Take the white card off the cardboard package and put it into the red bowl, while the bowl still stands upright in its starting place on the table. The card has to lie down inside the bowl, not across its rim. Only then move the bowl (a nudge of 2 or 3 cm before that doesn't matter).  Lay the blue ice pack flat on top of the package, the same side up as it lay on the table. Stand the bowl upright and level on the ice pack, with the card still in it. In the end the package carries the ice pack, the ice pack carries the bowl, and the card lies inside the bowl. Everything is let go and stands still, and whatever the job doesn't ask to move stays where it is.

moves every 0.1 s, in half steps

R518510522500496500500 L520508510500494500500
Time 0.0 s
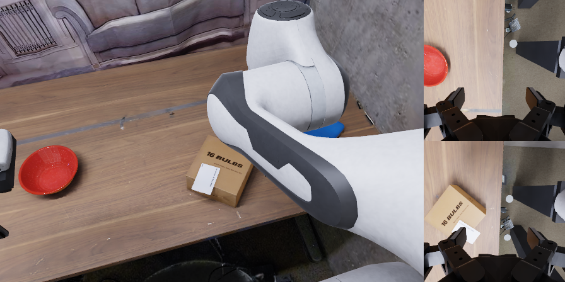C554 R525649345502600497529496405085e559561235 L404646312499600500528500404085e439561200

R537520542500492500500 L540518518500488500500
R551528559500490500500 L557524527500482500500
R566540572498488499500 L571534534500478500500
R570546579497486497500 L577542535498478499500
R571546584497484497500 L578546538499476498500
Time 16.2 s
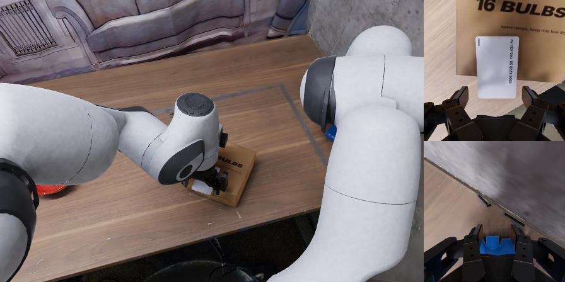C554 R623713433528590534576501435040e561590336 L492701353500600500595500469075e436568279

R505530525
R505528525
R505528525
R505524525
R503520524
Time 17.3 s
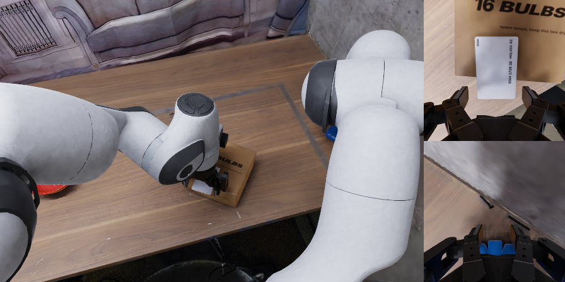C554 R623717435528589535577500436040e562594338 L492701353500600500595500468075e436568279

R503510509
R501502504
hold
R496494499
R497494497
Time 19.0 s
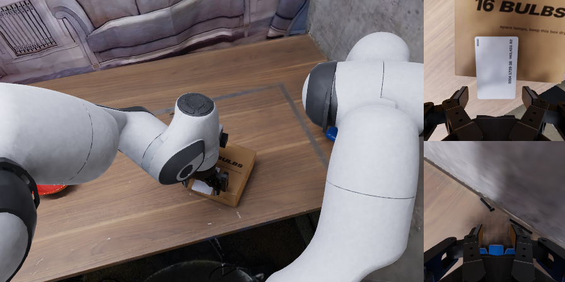C554 R623718436529589535577501436040e563595338 L492701353500600500595500468075e436568279

hold
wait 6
R495500494
R491500489
R483500480498500501500
R479500473
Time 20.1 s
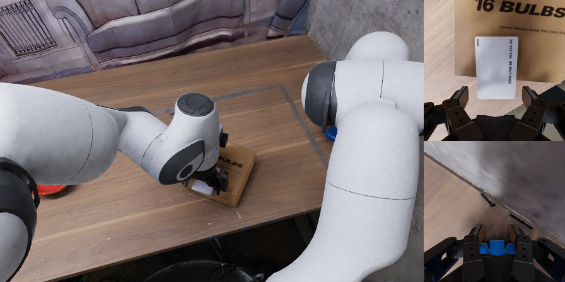C554 R622718434528590534577500436040e562594338 L492701353500600500595500468075e436568279

R475498465489502507500
R472498460483502514500
R468500455475502522500
R466500454469500526500
R464502454466500530500
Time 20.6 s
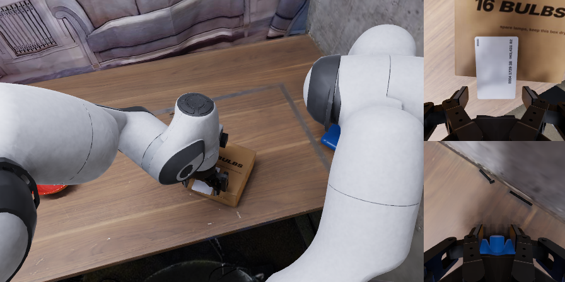C554 R616719427519596521576500435040e562589335 L492701353500600500595500468075e436568279

R470502462469498528500
R482502478477496520500
R488504486482496518500
R490508491485496516500
R490508493485494516500
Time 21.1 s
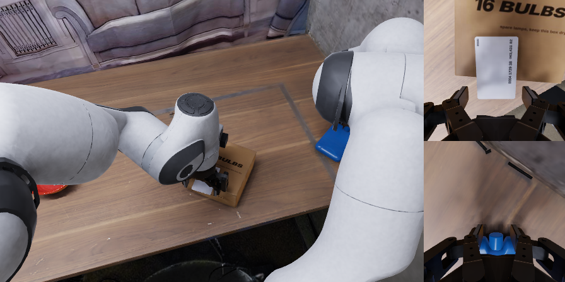C554 R611718420506600505575499434040e564587333 L492701353500600500595500468075e436568279

R494508500490494512500
R495508503493494510500
R494508500493496508500
R493510502496496507500
R495508503498496506500
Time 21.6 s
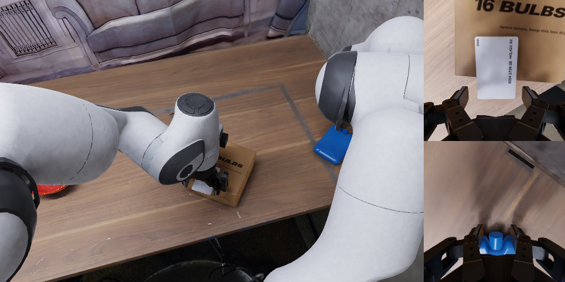C554 R609718418502600500575499434040e565587333 L492701353500600500595500468075e436568279

R495508503501496504500
R495508503501496504500
R497508503501496504500
R497508503501496504500
R497508503501496504500
R497508503
R499508504
R499506504
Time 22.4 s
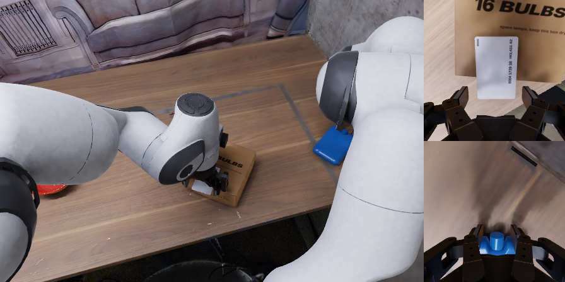C554 R609718418501600500576499435040e565587333 L492701353500600500595500468075e436568279

R501506504
R501504504
R501504504
R500504506
R500504506
R500504506
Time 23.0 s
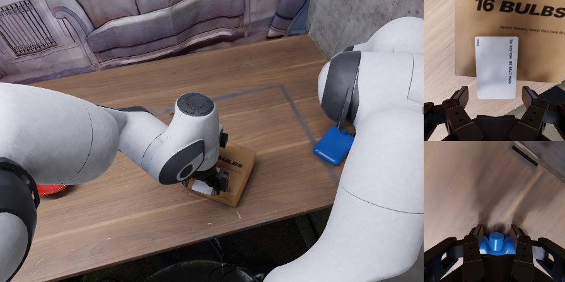C554 R609719418500600500577500436040e566587332 L492701353500600500595500468075e436568279

R500504506
R500504506
R501502504
hold
hold
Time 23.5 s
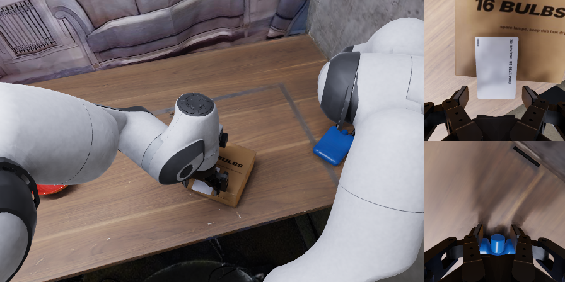C554 R609719418499600500577500436040e566588333 L492701353500600500595500468075e436568279

hold
hold
hold
R500498500500500500460 L500500500500502500460
R501498498500500500460 L500500500500502500460
R501500498500500500463 L500500500500502500460
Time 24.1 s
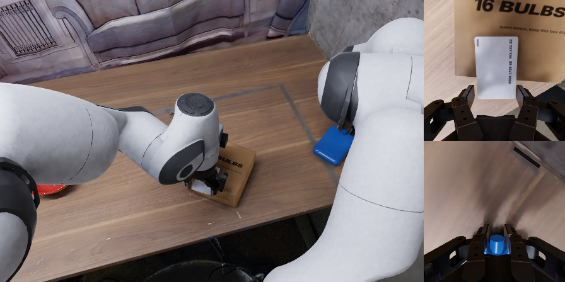C554 R609719419499600500577500436021e566588333 L492701353500600500595500468054e436568279

R501500498500500500477 L500500500500500500460
R501500498500500500480 L500500500500500500460
R501500498500500500480 L500500500500500500460
R501500498500500500480 L500500500500500500460
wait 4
R495478496 L491476502
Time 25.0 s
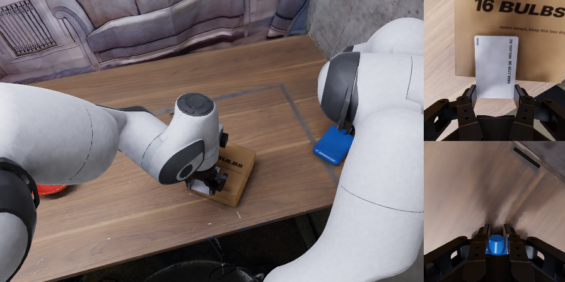C554 R609719419499600500577501436020e566587333 L492701353500600500595500468050e435567279

R487456494 L483452501
R468440488 L455446505
R449424481 L426442509
R435414472 L403446509505498504490
R446428469 L423462500505498506490
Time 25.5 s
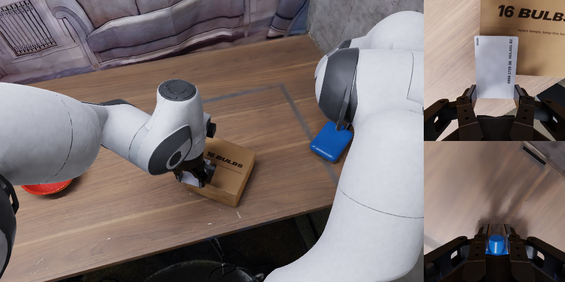C554 R603713419499600501578502437020e563583330 L484695356502600499595498468050e433565275

R442432464499506498490 L420476495503496505490
R439438459497506497490 L419484492
R434438455497506497490 L410488494
R447446461497506495490 L422488496
R443444460497506495490 L415490500
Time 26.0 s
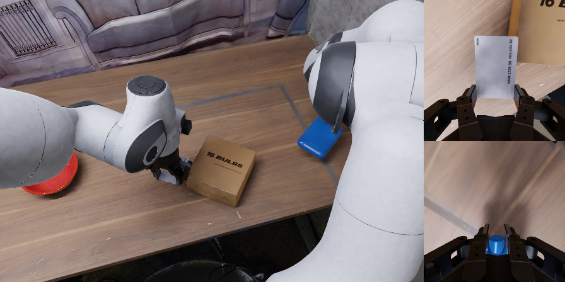C554 R592705416497600501577503436020e558576324 L470694357501600498595498469050e430563271

R444442458498506493490 L412490501505496504490
R437438454498504493490 L403490502506496502490
R450446458498504493490 L422490502506496502490
R446446457498504493490 L420490503508498502490
R444446456498504493490 L417490505508498502490
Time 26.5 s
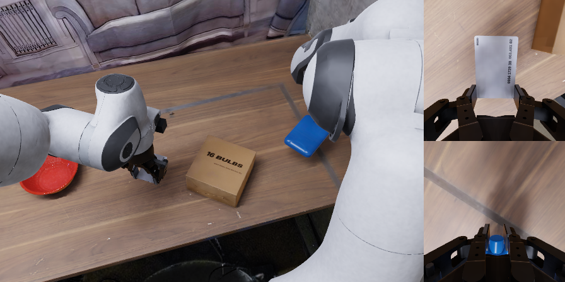C554 R581698412497600501576503435020e554570318 L455695358501600497595498470050e427562270

R437444454498504493490 L409492504508498502490
R449452460498504493490 L424490502506498502490
R444452458498504493490 L420490503506498502490
R442454458498504493490 L417490505506498502490
R434452455498504493490 L408492506507496504490
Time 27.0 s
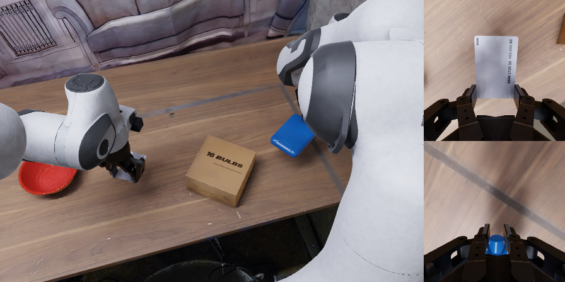C554 R570693408497600500575502434020e551565311 L440696360501600497596498471050e424562269

R447458461500502494490 L425490505507496504490
R441460459500502494490 L423490506508498502490
R438462456500504494490 L421492506506498502490
R430464454500504494490 L410492509506498502490
R443468460500504494490 L427492507506498502490
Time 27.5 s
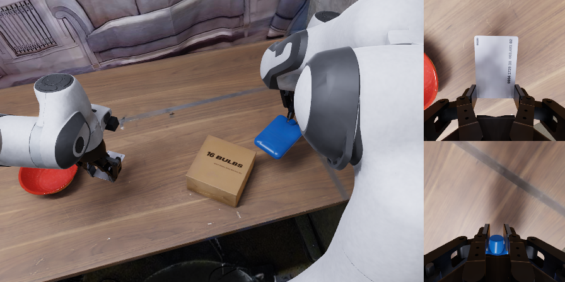C554 R558689404497600500575502434020e548562306 L425696360501600498596499473050e420562269

R439468459500504494490 L423492513506498502490
R439470459500504492490 L420492516506498502490
R432472457500504492490 L413494520506498502490
R444474463500502492490 L430496519506498502490
R441478461502502494490 L425500519
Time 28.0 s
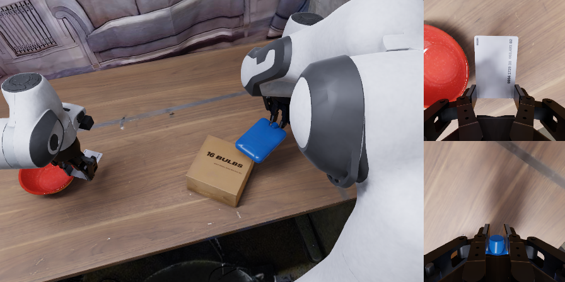C554 R545688400497600499574502433020e546560301 L411695361500600499596500474050e417562268

R439480461502504494490 L423504521504496501490
R433480459502504492490 L412508524
R448482466502504492490 L428508524
R444482464504502493490 L424514525
R445484467504504493490 L426516526
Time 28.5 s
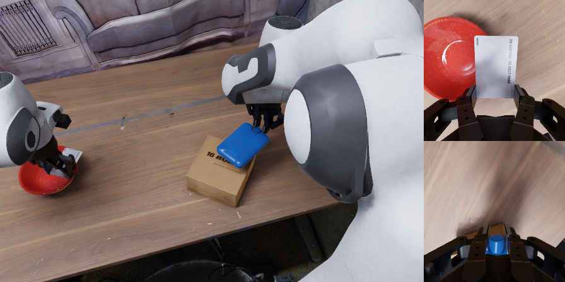C554 R532687395497600498574501432020e544559299 L397696362500600500597500475050e413563269

R447486468504504493490 L426516526
R450486471506504493490 L428514524500498500490
R467484478506502493490 L448512520
R477488481507502492490 L457514518
R484492485507502492490 L466516517
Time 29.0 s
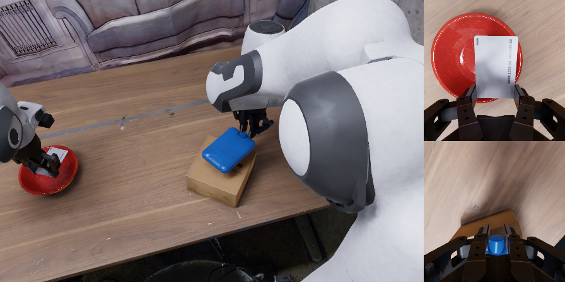C554 R523688391497600497573500432020e542558297 L387697364500600500597500476050e409565271

R488494486507502492490 L468516516
R487496488508502494490 L469516514
R488496490508502494490 L469516514
R488496490508502494490 L469514514
R488496490506504493490 L471514514
